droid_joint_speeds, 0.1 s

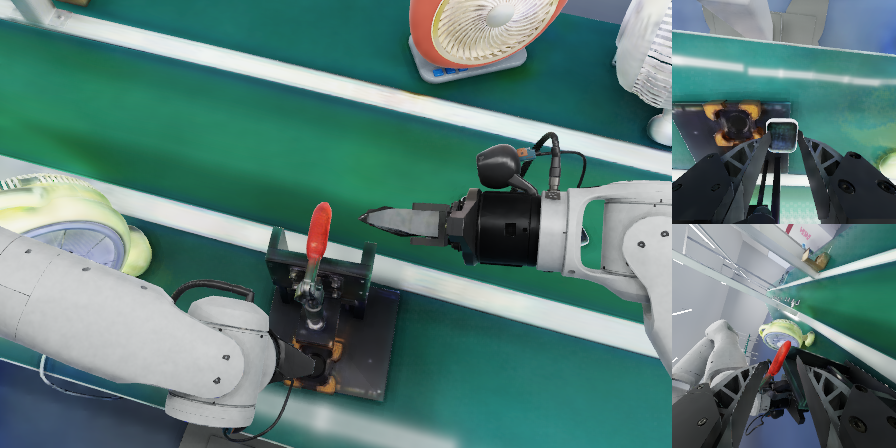R joints -56 -41 47 -107 115 58 7, 349 34 279, -7 96 -27, 43 -21 -88, 40. L joints 17 -34 27 -141 48 11 -76, 215 135 60, 21 3 -98, -10 100 1, 36. Camera 113 7 823, 37 10 -92, 27 -96 0

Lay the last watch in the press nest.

[0.35, 0.26, -0.53, 0.01, -0.01, -0.35, 0.34, 0.52, 0.09, -0.63, -0.17, 0.33, -0.16, 0.34, -0.20, 0.69]
